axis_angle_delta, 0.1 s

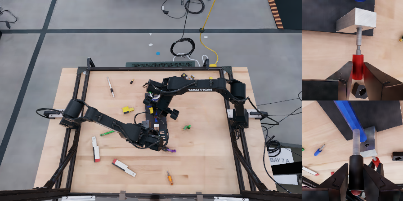R 4 -8 120, -41 33 -85, -45 -88 -13, 16. L -81 -9 67, 28 -42 -86, 2 -89 45, 13. Camera -300 -2 1023, 40 2 -92, 1 -100 -2

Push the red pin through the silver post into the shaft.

right position: 0.0 0.0 0.0; rotation: 0.56 0.72 -0.42 0.1; gripper: 0.0
left position: 1.0 0.1 0.0; rotation: -0.91 -0.30 0.30 0.5; gripper: 0.0
